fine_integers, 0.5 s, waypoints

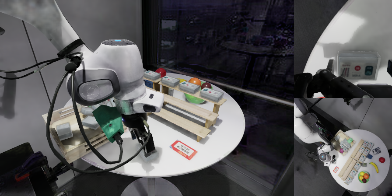R 458 -181 44, 11 -4 -99, 24 97 -1, 83. Camera 200 -490 453, 60 64 -49, 73 -69 -1
45758,-18135,4363,3594,30021,-369,8328

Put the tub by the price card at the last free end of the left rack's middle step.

46928,-18268,2814,3588,29931,-194,8376
